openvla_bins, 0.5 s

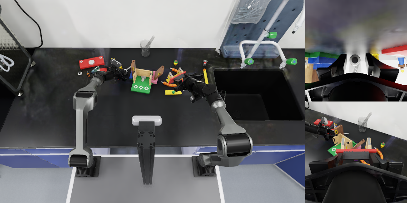R 147 -118 972, -46 -38 81, 85 -44 28, 58. L -204 -201 1292, 48 -26 84, -80 -53 29, 39. Camera 1038, 2 -50 -87

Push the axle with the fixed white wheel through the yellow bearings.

128 128 128 128 128 128 50 128 128 128 126 127 130 0
